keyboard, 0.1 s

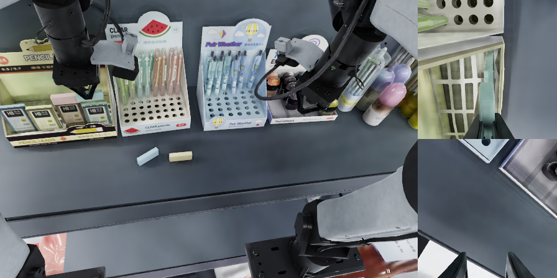R 228 410 386, -5 99 15, 66 -8 75, 29. L -194 421 393, -3 100 4, 22 5 -97, 9. Camera 554, 7 82 57, 100 -9 0

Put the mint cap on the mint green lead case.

L> a1 x6
